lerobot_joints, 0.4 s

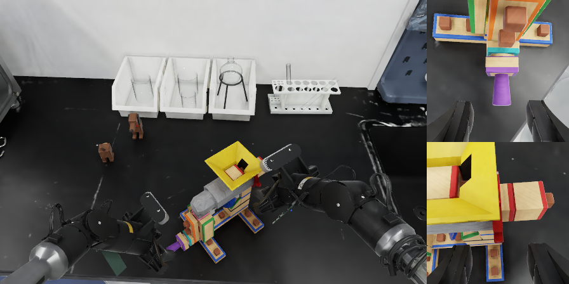R joints 24 92 -67 23 31 -28, 370 -78 188, 55 44 -71, 63 -78 1, 40. L joints -12 85 -42 -39 41 63, 266 152 84, 24 -46 -85, -76 -64 13, 40. Camera -1 24 766, 65 3 -76, 5 -100 0
{"right_j1.pos": 24.4, "right_j2.pos": 91.7, "right_j3.pos": -67.1, "right_j4.pos": 22.7, "right_j5.pos": 31.0, "right_j6.pos": -27.8, "right_grip.pos": 41, "left_j1.pos": -11.8, "left_j2.pos": 84.7, "left_j3.pos": -42.3, "left_j4.pos": -39.0, "left_j5.pos": 41.1, "left_j6.pos": 62.7, "left_grip.pos": 41}

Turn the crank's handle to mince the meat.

{"right_j1.pos": 24.4, "right_j2.pos": 91.7, "right_j3.pos": -67.1, "right_j4.pos": 22.7, "right_j5.pos": 31.0, "right_j6.pos": -27.8, "right_grip.pos": 40, "left_j1.pos": -12.3, "left_j2.pos": 88.2, "left_j3.pos": -42.0, "left_j4.pos": -41.2, "left_j5.pos": 42.6, "left_j6.pos": 64.1, "left_grip.pos": 41}
